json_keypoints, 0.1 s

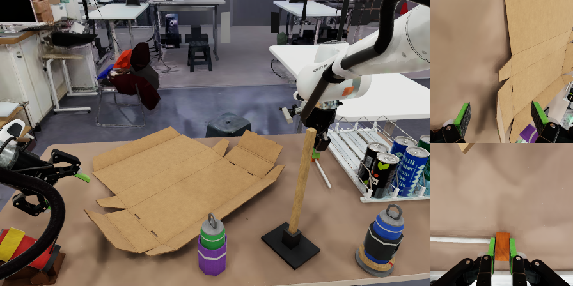R 646 -336 31, -2 0 -100, 100 -6 -2, 22. L 423 333 89, 27 -58 -77, 40 -66 64, 84. Camera -149 53 564, 85 -7 -52, -8 -100 0
{"right": {"points": [648.2, -335.5, 151.1, 624.5, -334.4, 31.6, 666.8, -337.0, 30.7]}, "left": {"points": [390.9, 402.8, 181.8, 443.9, 298.8, 122.5, 402.5, 368.0, 56.1]}}

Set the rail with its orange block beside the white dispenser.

{"right": {"points": [649.1, -334.0, 148.6, 611.6, -332.1, 29.3, 681.5, -336.5, 27.9]}, "left": {"points": [395.3, 399.0, 173.2, 440.3, 308.3, 101.3, 414.9, 350.8, 60.4]}}
